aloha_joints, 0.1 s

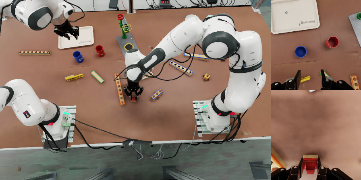R joints 45 36 24 -116 20 135 51, 110 11 21, -50 1 -87, -3 -100 0, 31. L joints -52 -28 29 -143 21 125 -36, 423 368 303, 19 -1 -98, -1 -100 1, 45. Camera -257 11 1030, 39 -1 -92, -5 -100 -1
[-0.913, -0.484, 0.499, -2.489, 0.360, 2.182, -0.630, 0.50, 0.781, 0.621, 0.416, -2.029, 0.357, 2.360, 0.894, 0.34]

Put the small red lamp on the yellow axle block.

[-0.919, -0.485, 0.494, -2.495, 0.359, 2.187, -0.633, 0.50, 0.780, 0.609, 0.417, -2.035, 0.359, 2.356, 0.898, 0.00]
